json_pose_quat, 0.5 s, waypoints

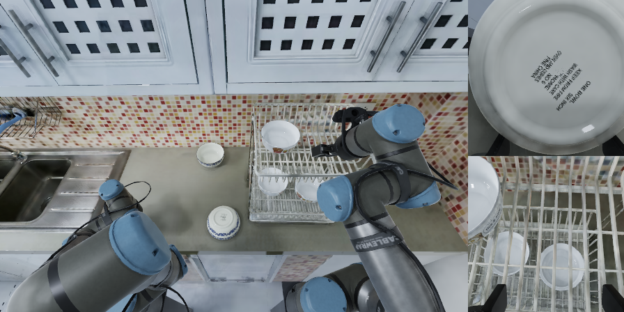R 374 -355 427, 49 2 -87, 3 -100 -1, 88. L 306 376 29, 1 0 -100, 82 57 0, 88. Camera -80 -60 983, 63 2 -78, 1 -100 -2
{"right": {"position": [0.374, -0.355, 0.427], "rotation": [0.007, -0.967, -0.016, -0.253], "gripper": 0.088}, "left": {"position": [0.306, 0.376, 0.029], "rotation": [0.003, 0.463, 0.887, 0.001], "gripper": 0.088}}

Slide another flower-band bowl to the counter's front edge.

{"left": {"position": [0.287, 0.402, 0.029], "rotation": [0.002, 0.462, 0.887, 0.001], "gripper": 0.087}}
